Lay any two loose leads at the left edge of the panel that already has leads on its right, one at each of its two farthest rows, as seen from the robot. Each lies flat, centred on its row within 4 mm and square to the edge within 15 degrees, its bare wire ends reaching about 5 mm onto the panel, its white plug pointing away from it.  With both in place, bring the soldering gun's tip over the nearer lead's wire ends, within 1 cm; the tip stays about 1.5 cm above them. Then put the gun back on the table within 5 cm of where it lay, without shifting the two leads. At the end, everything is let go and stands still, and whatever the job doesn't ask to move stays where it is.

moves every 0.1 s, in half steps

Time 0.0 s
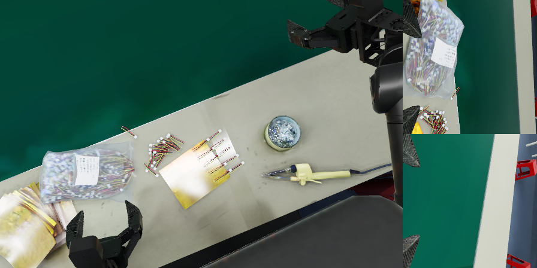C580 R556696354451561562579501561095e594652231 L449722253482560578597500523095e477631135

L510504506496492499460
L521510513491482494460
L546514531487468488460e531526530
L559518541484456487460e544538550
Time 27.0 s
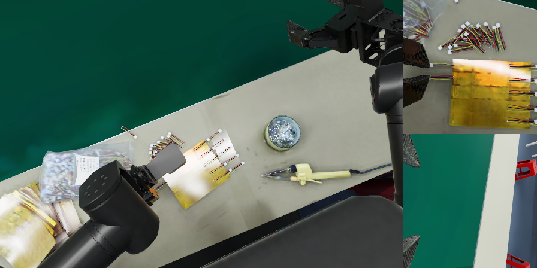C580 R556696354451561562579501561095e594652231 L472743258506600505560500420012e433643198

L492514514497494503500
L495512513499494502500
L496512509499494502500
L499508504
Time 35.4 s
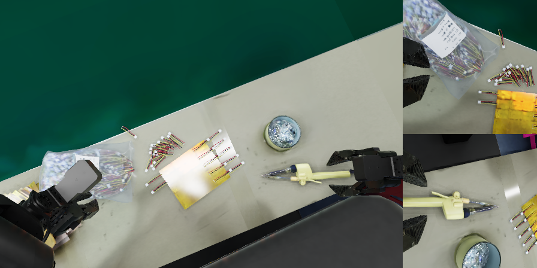C580 R583741265453588497494500600046e633623208 L441726251515598514566500425012e412621176

R497518501
R499516502
R499514502
R499514502
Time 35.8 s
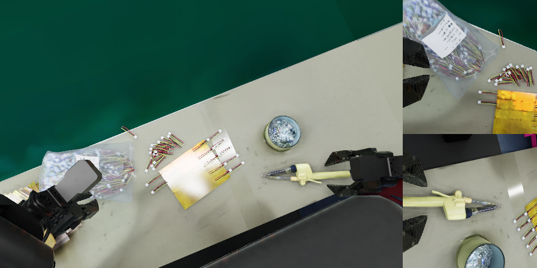C580 R582744265453588497494500600046e632625210 L441726251515598514566500425012e412621176

R499516502
R499512502
R499506502
hold
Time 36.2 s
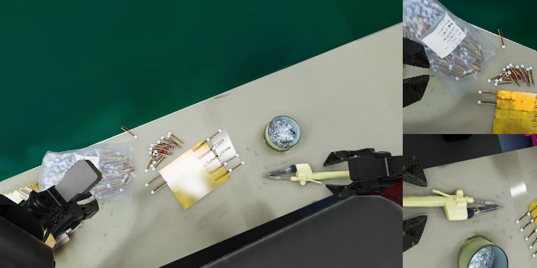C580 R582746265453588497494500600046e632626211 L441726251515598514566500425012e412621176

hold
hold
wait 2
R500500500501500498460
R500500500501500498460
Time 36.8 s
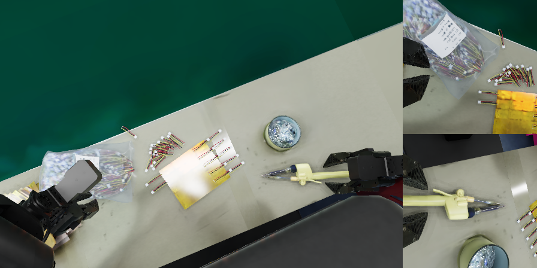C580 R582746265453588497494500600028e631626211 L441726251515598514566500425012e412621176

R497498497500500500464
R501500498500500500482
R501500498500500500484
R500500500500500500484
R500500500500500500484
R500494500
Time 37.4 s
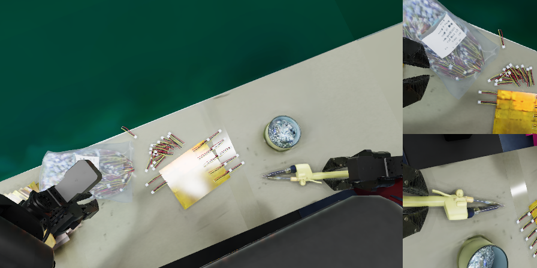C580 R582746265453588497494500600017e632626210 L441726251515598514566500425012e412621176

R500486500
R500470500
R502456501
R502470501
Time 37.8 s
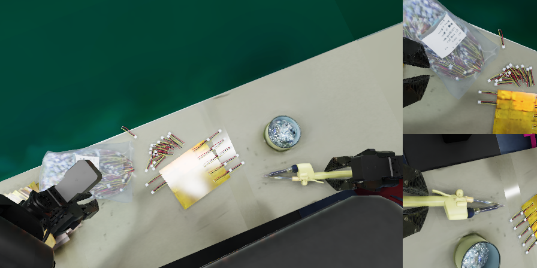C580 R582741265453588497494500600017e633623208 L441726251515598514566500425012e412621176

R502490501
hold
hold
hold
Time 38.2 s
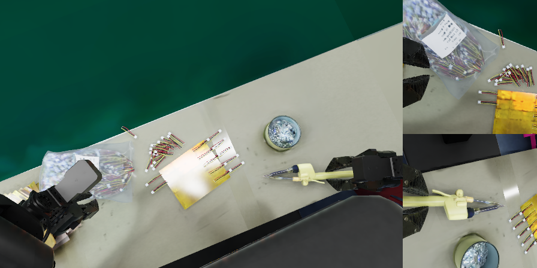C580 R582740265453588497494500600017e633623208 L441726251515598514566500425012e412621176

hold
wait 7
R480498501
R460496499501500496490
R416492494500500494490
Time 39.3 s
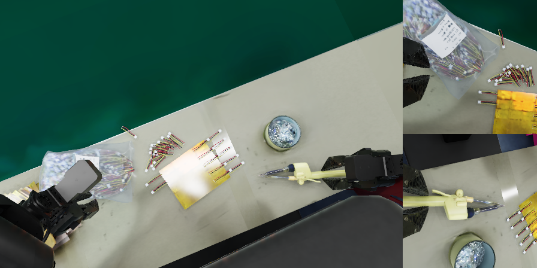C580 R578740265457590497494500600017e631624207 L441726251515598514566500425012e412621176

R385488492500500494490
R363482497501500496490
R365482497502500494490
R364482499502500494490
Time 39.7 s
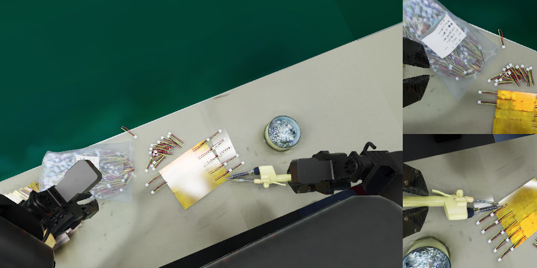C580 R555738263464593498494500600017e621633205 L441726251515598514566500425012e412621176

R361482498501500496490
R362482500501500496490
R362482500501498496490
R387492502e437544539
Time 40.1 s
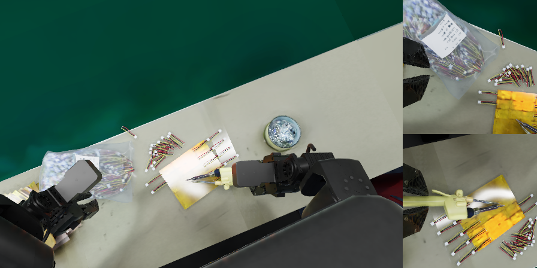C580 R531735262469595498495501600017e606643208 L441726251515598514566500425012e412621176

R413502502502500501490e455532542
R453508505
R470506505
R488504504
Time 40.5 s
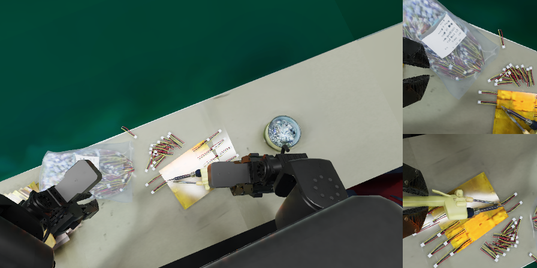C580 R522737262469595498494500600017e601647213 L441726251515598514566500425012e412621176

R495500502e502502512
Re504502510
hold
hold
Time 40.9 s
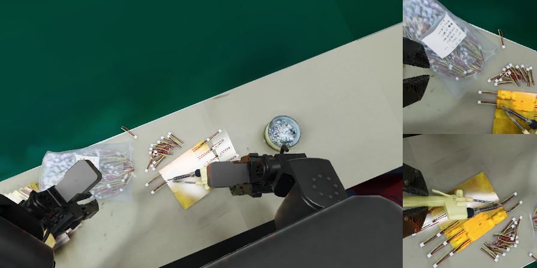C580 R522737263469595498495500600017e602647214 L441726251515598514566500425012e412621176

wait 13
R517496500
R534490501
R561496499500500500490
R574502498499498504490e570468498
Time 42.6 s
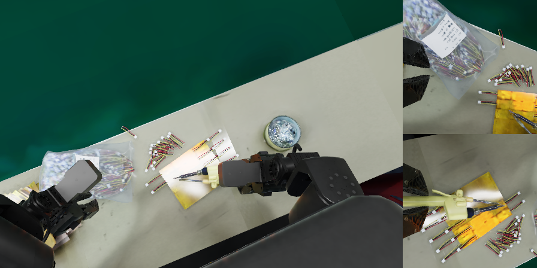C580 R528735263467594499494499600017e607644213 L441726251515598514566500425012e412621176

R577506496e567466499
R581508502500500500490
R576508498499500504490
R581510498499500504490
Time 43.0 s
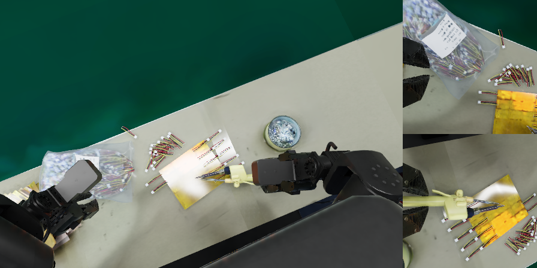C580 R542735264463593499494499600017e619637212 L441726251515598514566500425012e412621176

R581510498499500504490
R585512498497500503490
R585512498497502501490
R584512499499502502490
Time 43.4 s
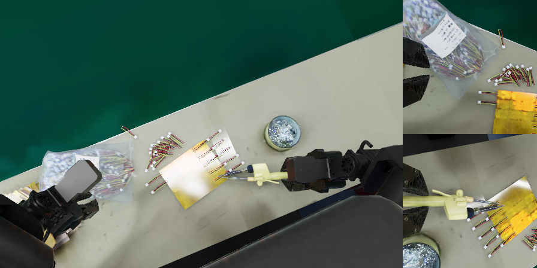C580 R556737265459591498494499600017e628630211 L441726251515598514566500425012e412621176

R581510496499500504490
R583512497497500501490
R581512498497500501490
R578510499499500504490
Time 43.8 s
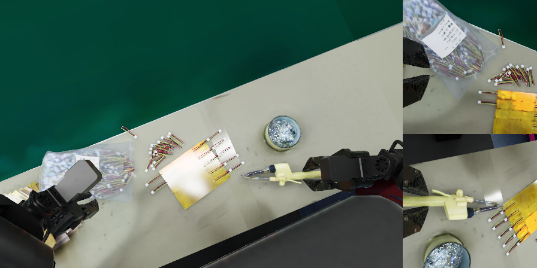C580 R569738265455589498494499600017e634623212 L441726251515598514566500425012e412621176

R574510499
R553508498498500499490
R538512498
R532516500499500502490
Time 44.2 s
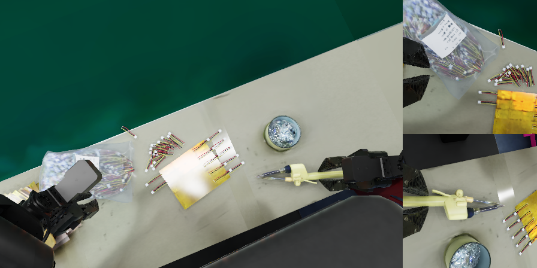C580 R578740265454589497493500600017e637621213 L441726251515598514566500425012e412621176

R530518501
R525514503
R516508502499502502490
R508510501
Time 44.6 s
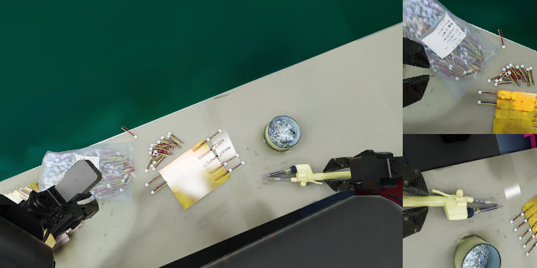C580 R582743265453588497494500600017e637621214 L441726251515598514566500425012e412621176

R507514503
R502514501
R503516499
R503514499
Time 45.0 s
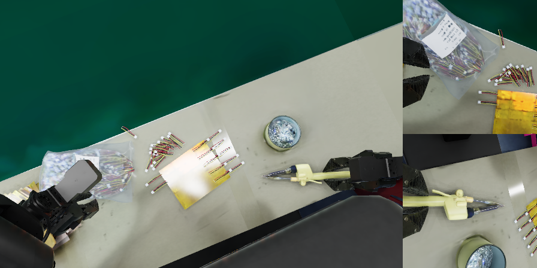C580 R582745265453588497494500600017e636623215 L441726251515598514566500425012e412621176

R502508501
hold
hold
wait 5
R501500498500500500524
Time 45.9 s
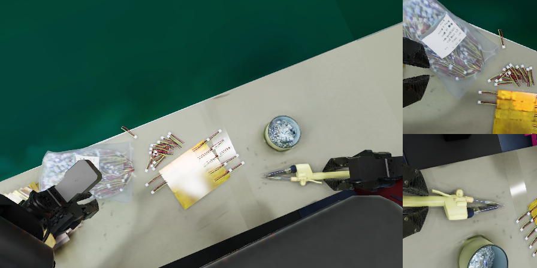C580 R582746265453588497494500600017e636623215 L441726251515598514566500425012e412621176

R501500498500500500524
R501500498500500500520
R501500498500500500509
hold
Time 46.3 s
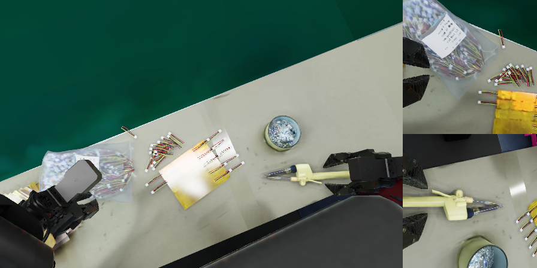C580 R582746265453588497494500600039e636623215 L441726251515598514566500425012e412621176

hold
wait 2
R499488502
R499474502
R506448500
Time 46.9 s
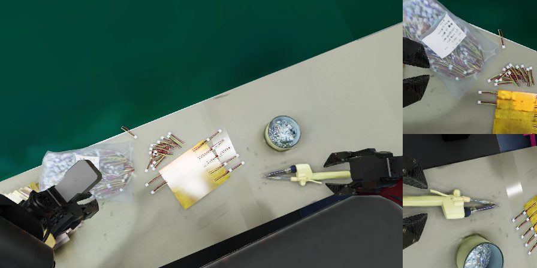C580 R582742265452588498495500600040e637621214 L441726251515598514566500425012e412621176

R515428500
R516438498
R511456494
R507478494
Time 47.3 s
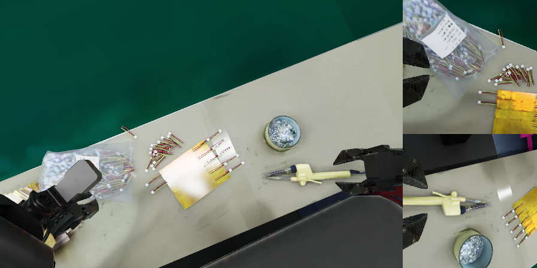C580 R584731265453588498494499600040e641613211 L441726251515598514566500425012e412621176

R503494497
hold
hold
hold
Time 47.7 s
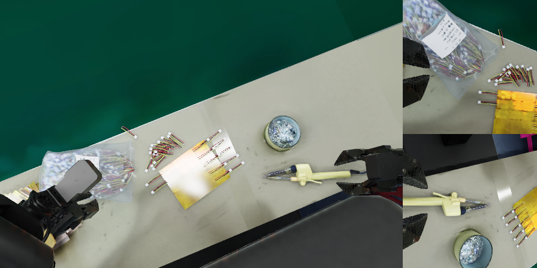C580 R584731265453588498494500600040e641613211 L441726251515598514566500425012e412621176

hold
hold
hold
hold
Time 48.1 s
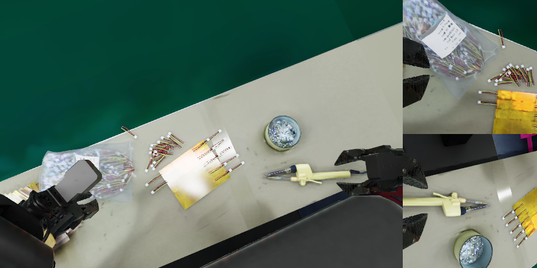C580 R584731265453588497494500600040e641613211 L441726251515598514566500425012e412621176

hold
hold
hold
hold
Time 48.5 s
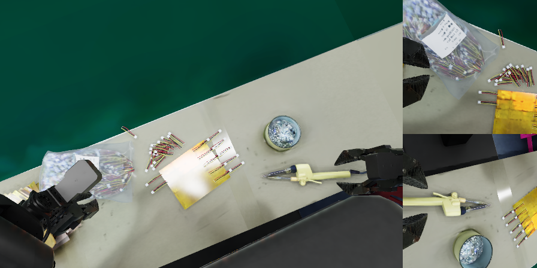C580 R584731265453588497494500600040e641613211 L441726251515598514566500425012e412621176

done
